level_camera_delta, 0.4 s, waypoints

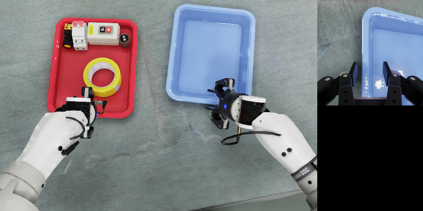R 151 1091 317, -36 84 39, 11 -38 92, 48. L -190 1096 281, 1 96 26, 3 -26 96, 42. Camera 1159, 0 96 26, 100 0 0

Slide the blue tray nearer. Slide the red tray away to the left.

R492530505500500500498 L501534502500500501499
